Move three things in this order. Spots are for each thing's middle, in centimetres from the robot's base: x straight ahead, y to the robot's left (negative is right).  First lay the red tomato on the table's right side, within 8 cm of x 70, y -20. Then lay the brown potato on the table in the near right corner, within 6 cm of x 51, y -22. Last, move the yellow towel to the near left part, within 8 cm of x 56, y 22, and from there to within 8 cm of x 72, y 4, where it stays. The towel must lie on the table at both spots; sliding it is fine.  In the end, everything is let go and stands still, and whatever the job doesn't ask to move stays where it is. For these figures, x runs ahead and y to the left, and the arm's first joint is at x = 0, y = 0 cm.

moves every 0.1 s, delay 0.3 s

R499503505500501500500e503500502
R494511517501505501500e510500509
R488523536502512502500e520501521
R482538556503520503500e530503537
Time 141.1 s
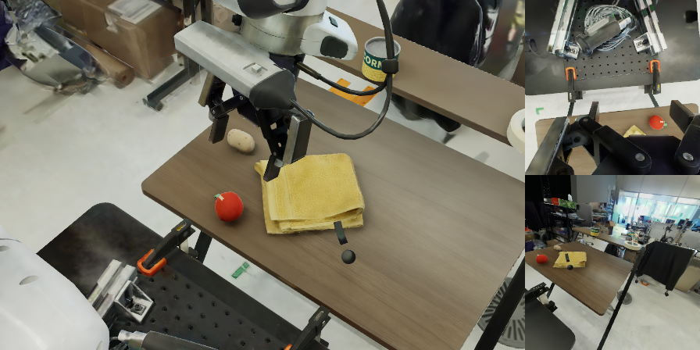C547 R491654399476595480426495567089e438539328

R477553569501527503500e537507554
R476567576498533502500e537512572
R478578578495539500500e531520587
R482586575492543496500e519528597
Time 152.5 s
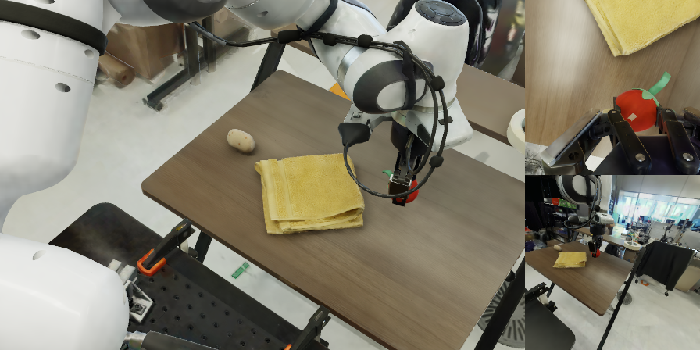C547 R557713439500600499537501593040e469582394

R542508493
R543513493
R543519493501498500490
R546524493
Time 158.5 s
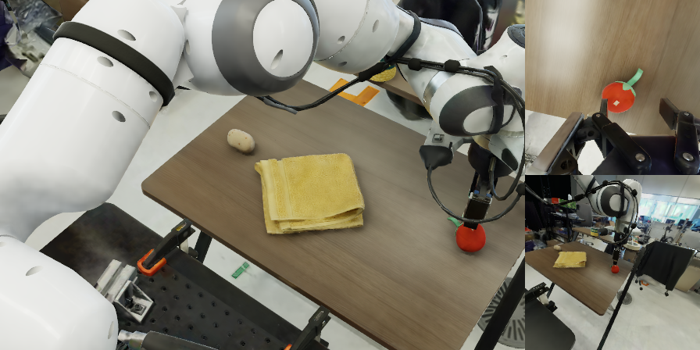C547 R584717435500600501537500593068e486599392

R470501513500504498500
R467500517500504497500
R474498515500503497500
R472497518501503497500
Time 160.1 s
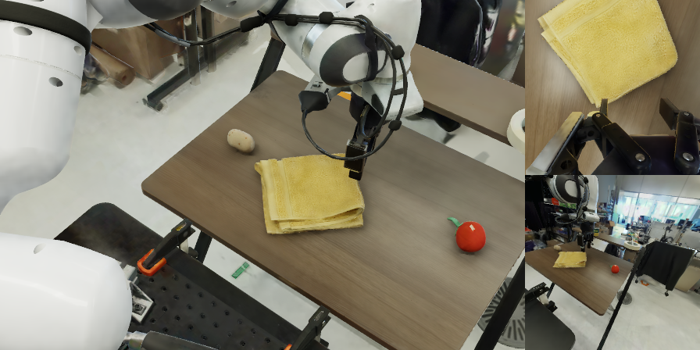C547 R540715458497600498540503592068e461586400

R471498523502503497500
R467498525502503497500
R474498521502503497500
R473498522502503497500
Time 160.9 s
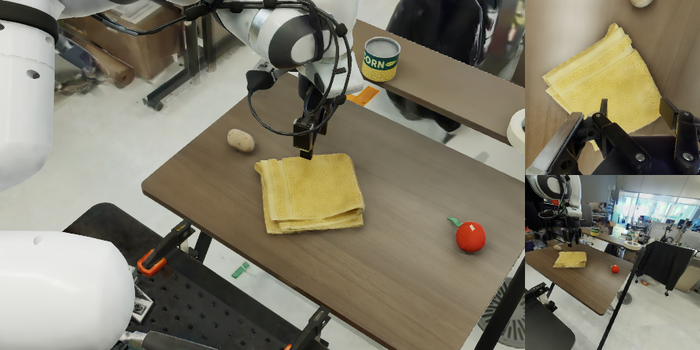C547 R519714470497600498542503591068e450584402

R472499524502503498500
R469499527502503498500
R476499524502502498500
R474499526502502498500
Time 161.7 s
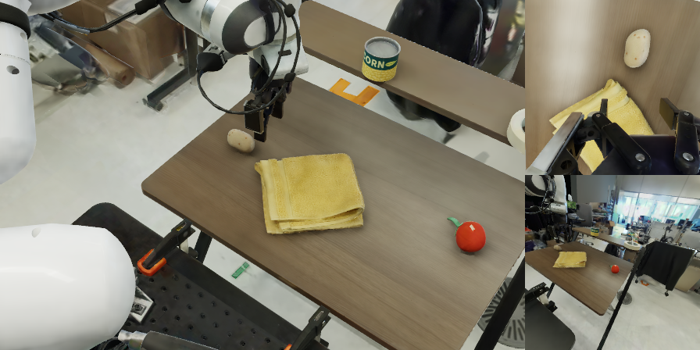C547 R499714481498600499544502590068e440584402

R488502520
R491503518
R493504516
R494505515
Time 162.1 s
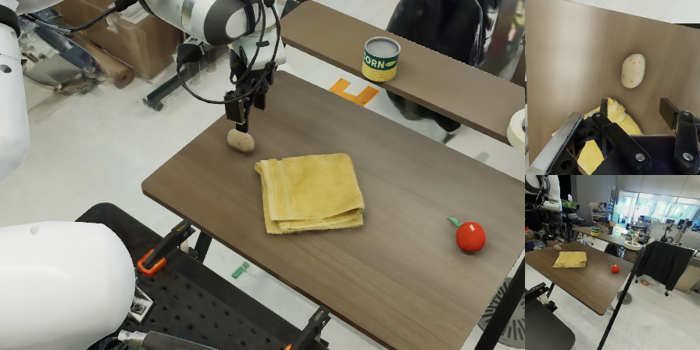C547 R492712485499600499544501590068e436584402

R494505515
R494506515
R494506515500502499500
R496506514
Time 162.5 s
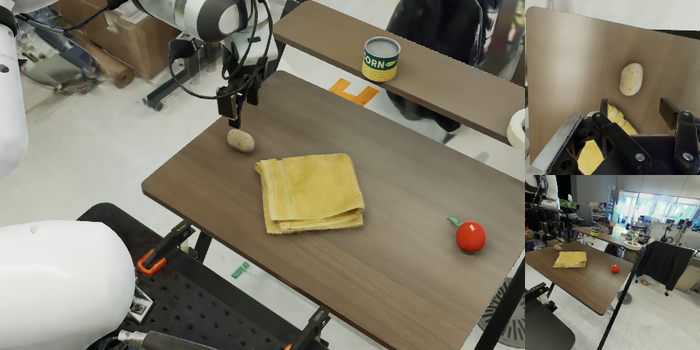C547 R489712487499600500544501590068e435584402

R499506513
R501506511
R502506510
R502506510
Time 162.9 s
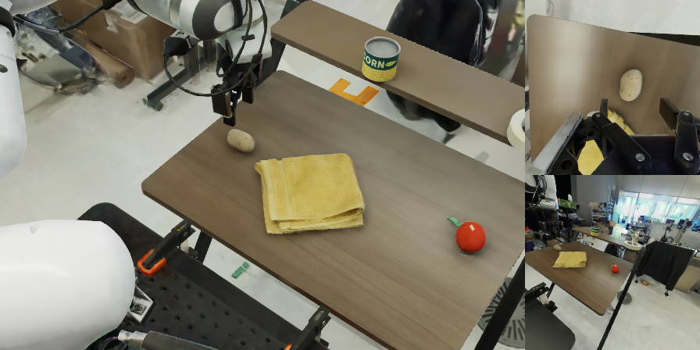C547 R487712488498600499545501589068e434584403

R502506510
R502505509
R502504507
R502503504
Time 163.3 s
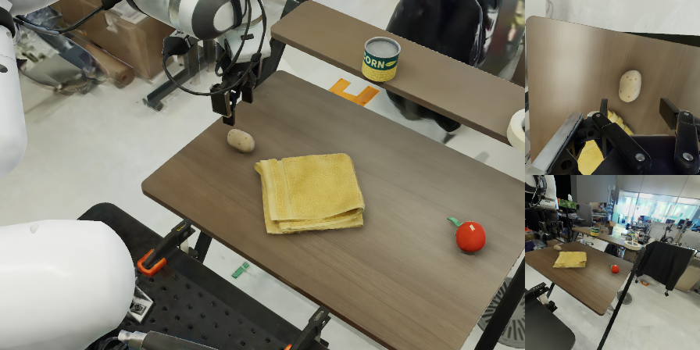C547 R486712489499600499545501589068e434585403

R502501502
hold
R499498500
R498498499
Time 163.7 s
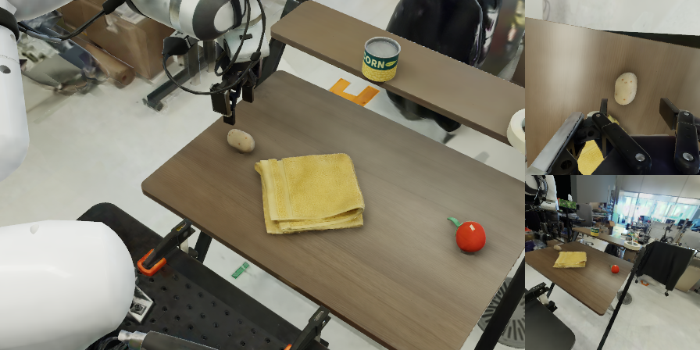C547 R487714491500600499546501589068e435587404

R498498499
R498499498
R499498498
R499498498
R499498498
R499498498
R499498498
R499498498
R499498498
R499499498
R499499498
R499500498
R499500498
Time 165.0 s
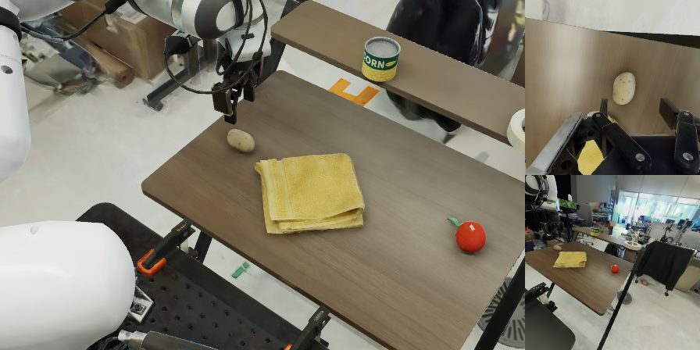C547 R487714492499600500546501589068e435587404

hold
hold
hold
hold
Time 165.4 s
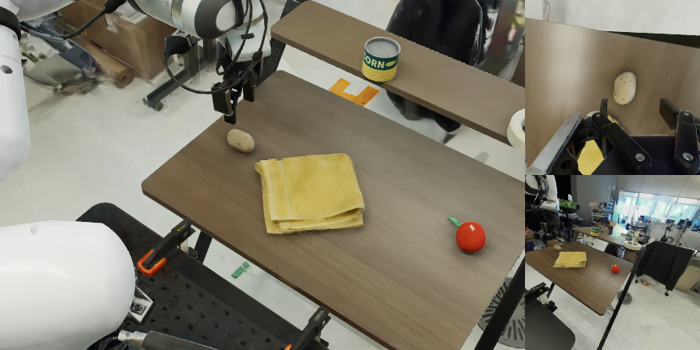C547 R487713491499600499546501589068e435587404

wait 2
R501515499501502499500
R501530497501504499500
R501529498501504499500
R503539502502505499500
R505546505502505498500
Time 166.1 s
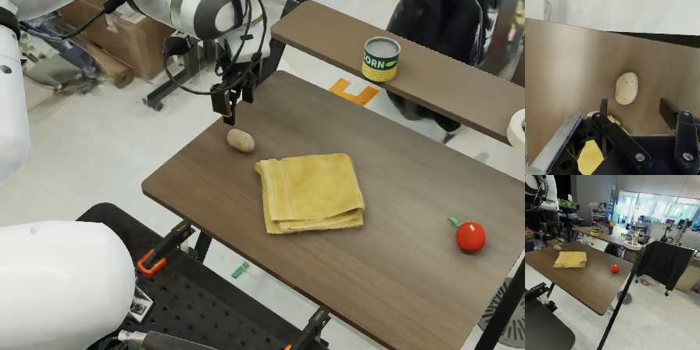C547 R486714490499600499546502589068e435587404

R506542507503504499500
R506538509503504499500
R506533512503503499500
R506526515503502499500
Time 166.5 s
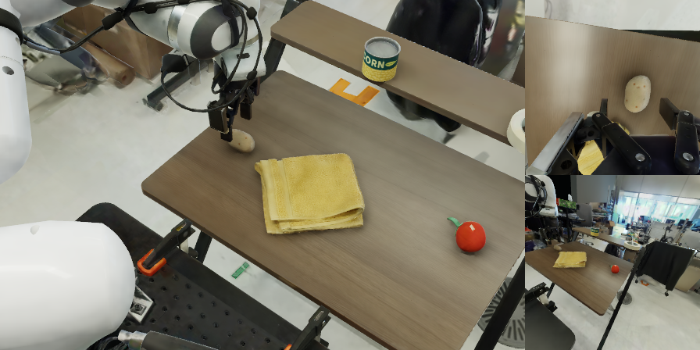C547 R485723487499600497548503587068e435590405

R506522515503502499500
R506518515504502500500
R506515515504503500500
R506513514504503500500
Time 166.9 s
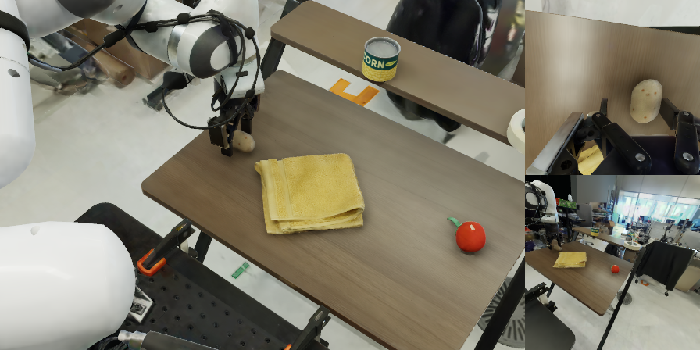C547 R485730486500600497549503587068e435595407

R506511513503502500500
R506511513503502500500
R505510513503502500500
R505511512503502500460
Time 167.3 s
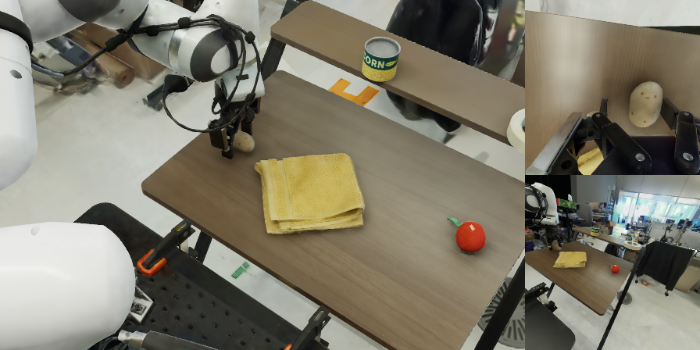C547 R486732487500600497549502587068e435596408

R505510510503502500460
R504508507502501499460
R502504504501500499460
R500500503500500500460
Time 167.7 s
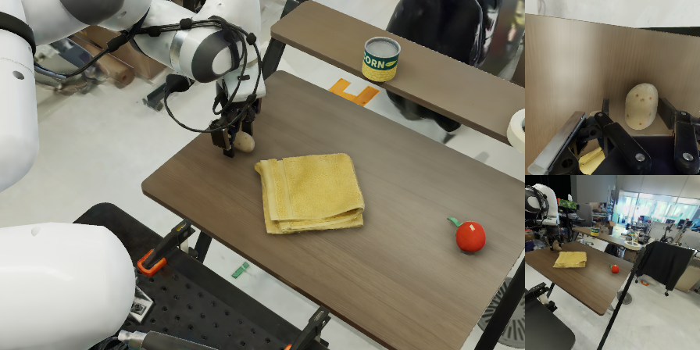C547 R486733488500600499550501586059e436597408

R499501499500500500467
R499501498499500500472
R499501497499500500472
R499501497499500500472
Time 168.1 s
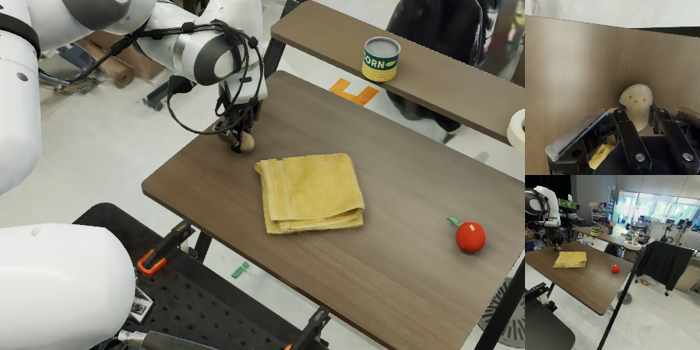C547 R487734491500600501551499586028e437599409

R499501497
R499501497
R499501497
R499501497
R499490497
R499480497
R499464497
R499448497
R497443495
R496445491
R495460487
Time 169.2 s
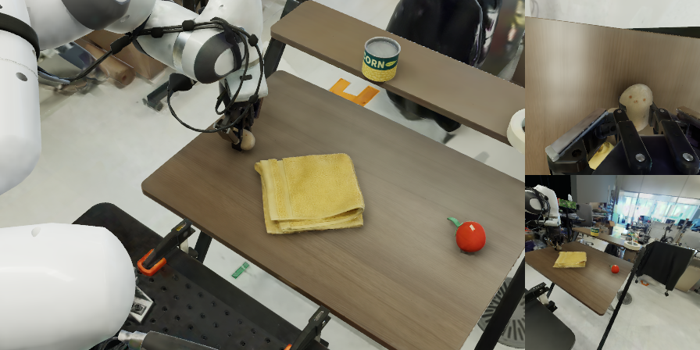C547 R488732492501600501551498586028e437598408

R496474484
R497484483
R498488484497500500490
R498488485
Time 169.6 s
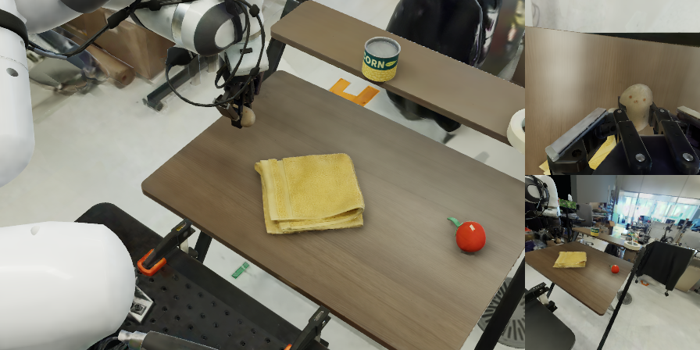C547 R488720494500600503551498586028e436592406

R498487487
R497487489
R497490493
R498494496
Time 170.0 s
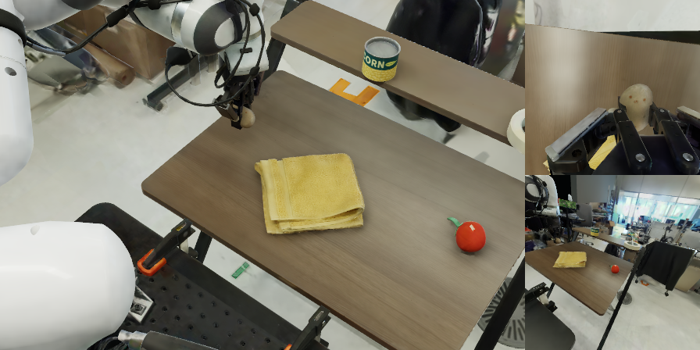C547 R488720492500600502551498586028e435591406

R500498498
hold
R501503501
R501503502
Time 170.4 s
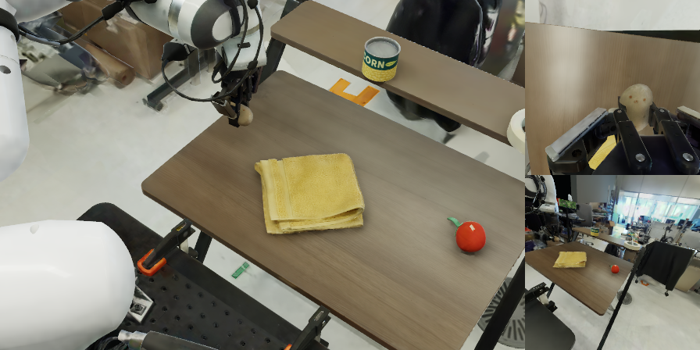C547 R487716490500600500551500586028e434587404

R501502503
R501502503
R501502503
R501502503
R501502503
R501502503
R501502503
R501502503
R501502503
R501502502
R501501502
hold
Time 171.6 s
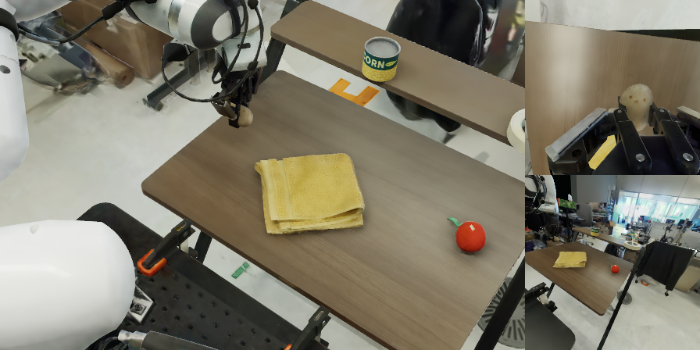C547 R487716489500600500551500586028e434587404

hold
hold
hold
hold
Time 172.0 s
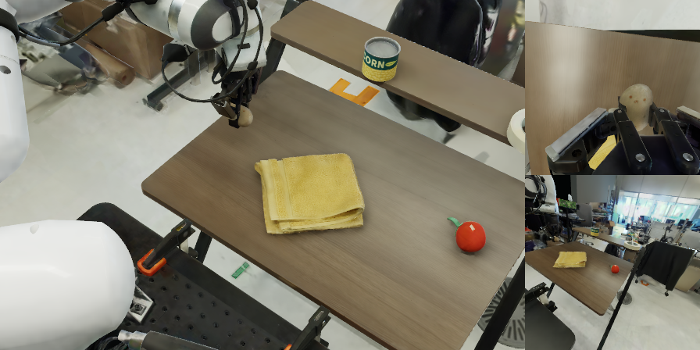C547 R487717490500600500551500586028e434588404

R510500488500499500490
R519500477500498500490
R526499465500496500490
R529498458501495500490
R527495454501494501490
R515493464502495502490
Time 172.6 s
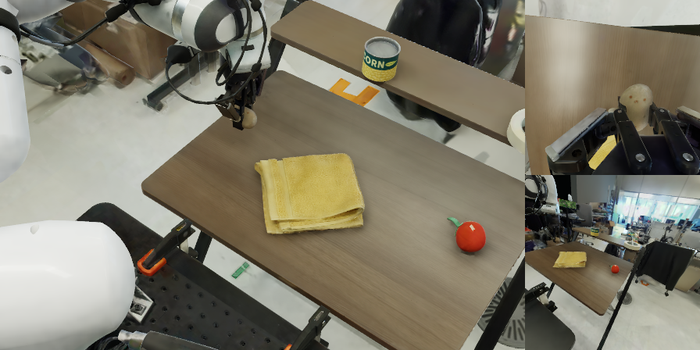C547 R490717488501600499551500586028e435588404

R513491464502495503490
R513491463502495503490
R516492459502494503490
R511492467502495502490
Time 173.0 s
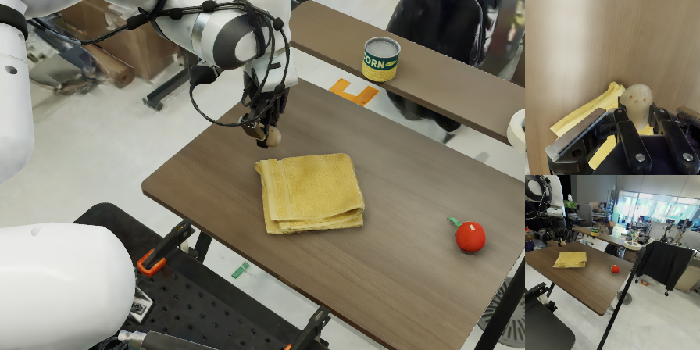C547 R500719477502600498548500588028e439585403

R512492465503495502490
R513492464503495502490
R516493459503494502490
R511493466502495502490
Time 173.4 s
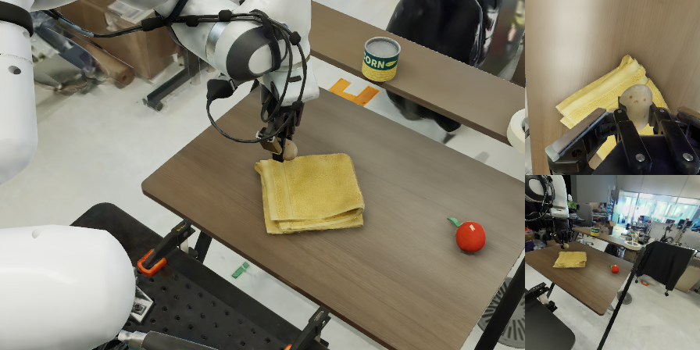C547 R507718468502600498545501589028e442582401

R513492465502495503490
R514492464503495502490
R517492460503494502490
R511493467503495502490
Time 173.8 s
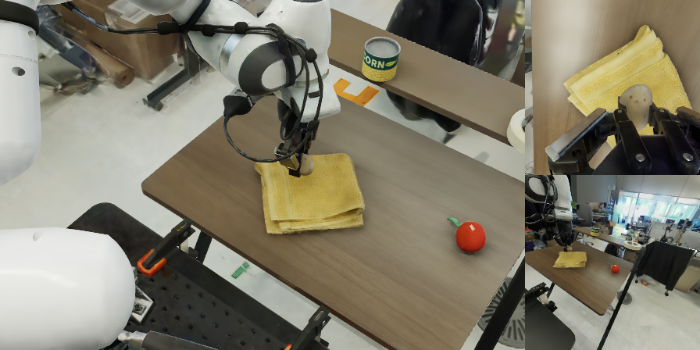C547 R514718459502600498542501591028e446579399

R511493466503495502490
R513493465503495502490
R516493461503494502490
R510493469503495502490
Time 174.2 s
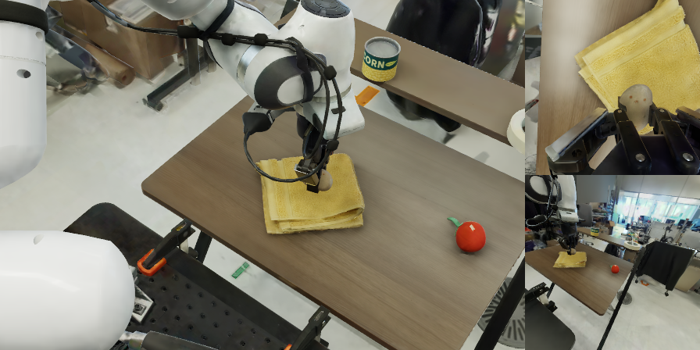C547 R522718449502600498539502592028e450576397

R511493468503495502490
R512493467503494501490
R515494463503494501490
R510494470503495501490
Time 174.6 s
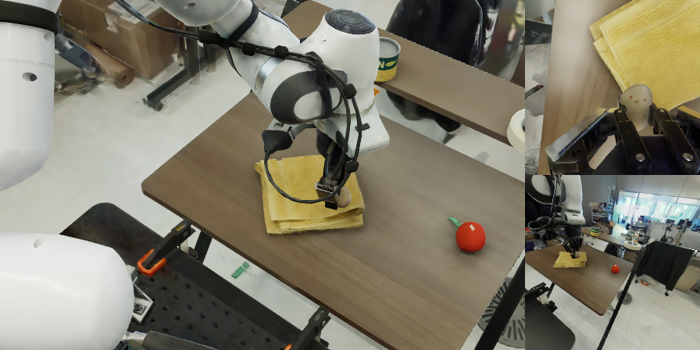C547 R529718440501600498536502593028e455575395

R511494468503495501490
R513493467503495501490
R516494463503494501490
R511494471503495501490
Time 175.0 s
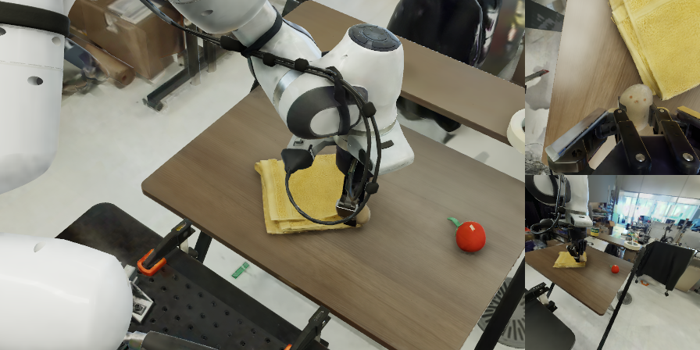C547 R536718431501600498533502594028e459573393

R512494470503495501490
R513494469503494501490
R516494465503494501490
R510494472503495501490
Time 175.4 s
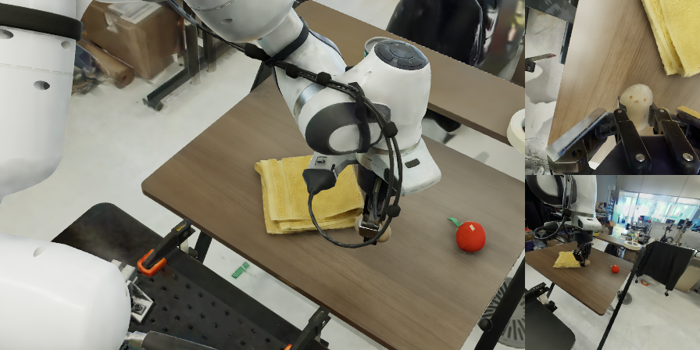C547 R543717421501600497530502595028e464572390

R512495470503495501490
R513495469503494501490
R516496465503494501490
R510496473503495500490
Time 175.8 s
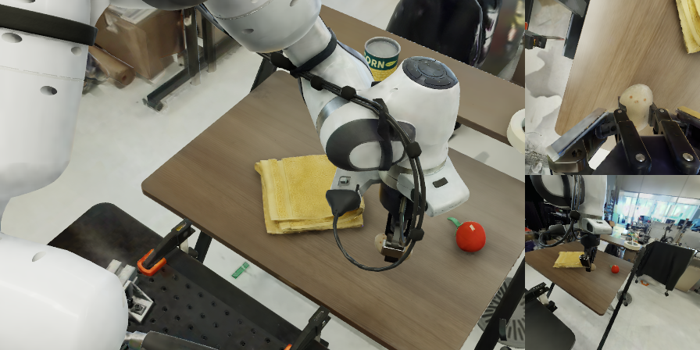C547 R550717412500600497527502596028e469572388

R511504474503495500490
R511512476503494500490
R513518476503494500490
R510517481503495500490
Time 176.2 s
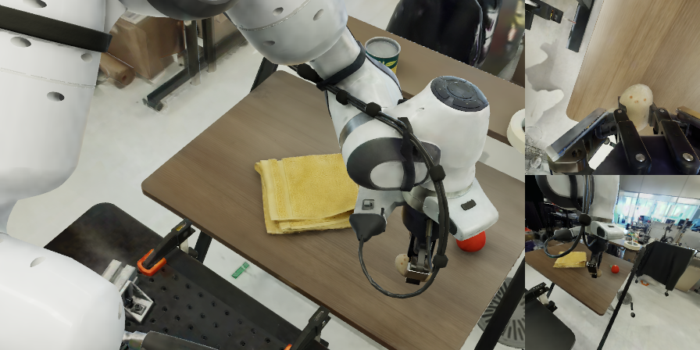C547 R556717402500600497524503597028e474572385

R508522488502496500490
R505525496502496499490
R503526501502496499490
R502525501501496499490
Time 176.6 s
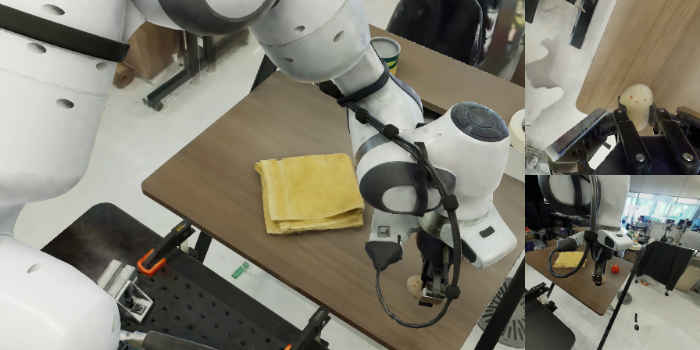C547 R560721394499600499521501598028e479574383

R501519501501496499490
R502516501501497499490
R502513502502497498490
R501512502502498498490
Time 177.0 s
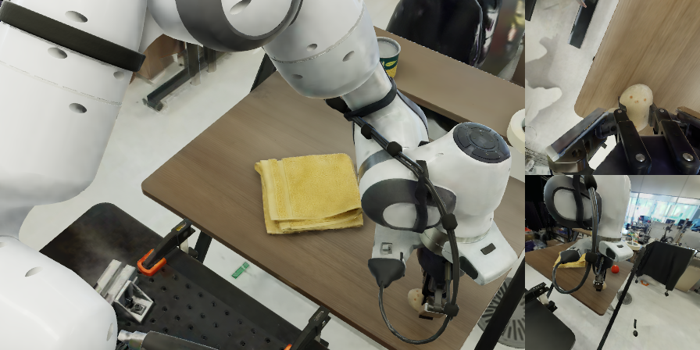C547 R561727393498600499519501598028e482578383

R501511502502498499490
R500511501
R501510501502498499490
R501509501502498499490
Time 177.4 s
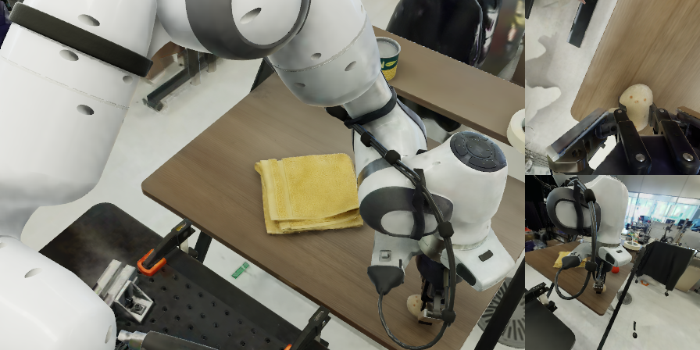C547 R561731393499600499518501598028e484581384

R501507501502498499490
R500505502501498499490
R500504502501498498490
R500503502502498498533
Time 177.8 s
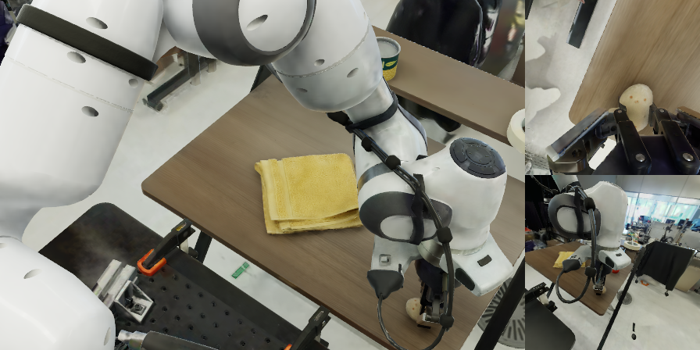C547 R561733393498600499519501598028e485582385

R499502501502498499533
R499502501501498499532
R499501500501498499522
R499501500501499499512
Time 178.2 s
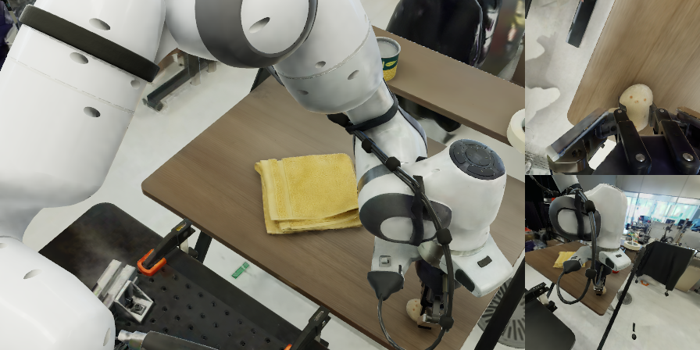C547 R561734393499600499518501598033e485583385

hold
R498500498
R498499498
R498499498
